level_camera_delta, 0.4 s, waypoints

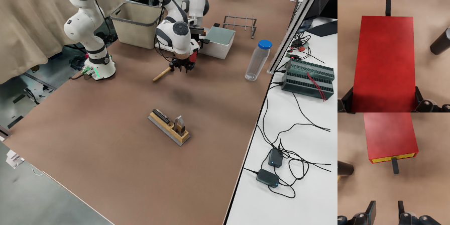R 69 756 872, 9 94 32, 94 2 -33, 35. L 127 772 1054, -10 91 -40, -99 -4 17, 79. Camera 851, -3 81 59, 100 3 0

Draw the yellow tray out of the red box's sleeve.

R540524498510480497501 L506554480499497496460
